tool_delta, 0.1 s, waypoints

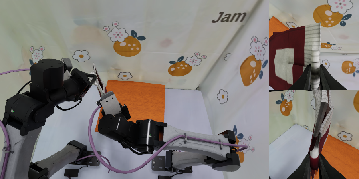R -92 558 267, -48 40 78, 84 -3 54, 11. L -141 481 337, 45 52 73, 56 -80 22, 11. Camera 916, 2 85 52, 100 -2 0

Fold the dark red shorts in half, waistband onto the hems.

R510504496496504504489 L503498503502502498489
